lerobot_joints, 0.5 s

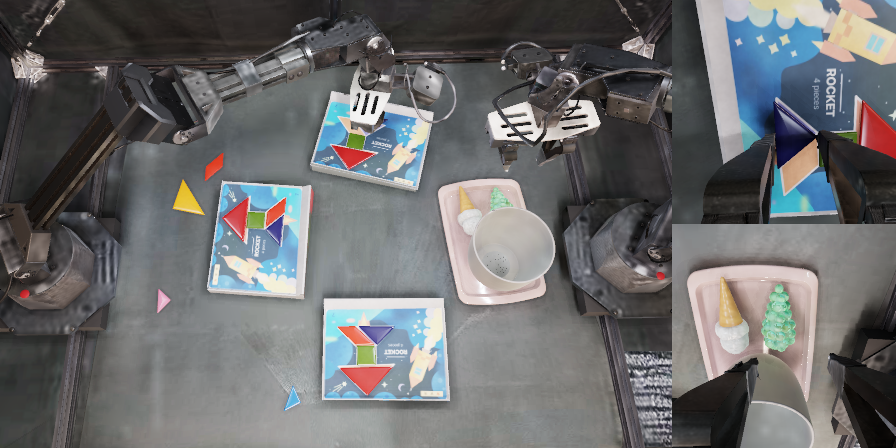R joints -34 -21 40 0 71 50, 127 -281 143, -2 -2 -100, 9 -100 2, 45. L joints 29 53 -47 -5 79 43, 263 -58 48, -5 -11 -99, -97 25 2, 28. Camera -279 25 918, 37 -1 -93, -3 -100 0
{"right_j1.pos": -34.4, "right_j2.pos": -20.9, "right_j3.pos": 40.3, "right_j4.pos": 0.4, "right_j5.pos": 70.8, "right_j6.pos": 49.8, "right_grip.pos": 73, "left_j1.pos": 29.0, "left_j2.pos": 52.7, "left_j3.pos": -46.8, "left_j4.pos": -5.1, "left_j5.pos": 78.8, "left_j6.pos": 42.8, "left_grip.pos": 45}

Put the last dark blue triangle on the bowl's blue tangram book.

{"right_j1.pos": -34.4, "right_j2.pos": -20.9, "right_j3.pos": 40.3, "right_j4.pos": 0.4, "right_j5.pos": 70.8, "right_j6.pos": 49.8, "right_grip.pos": 73, "left_j1.pos": 29.2, "left_j2.pos": 53.5, "left_j3.pos": -47.1, "left_j4.pos": -5.2, "left_j5.pos": 79.2, "left_j6.pos": 42.8, "left_grip.pos": 28}
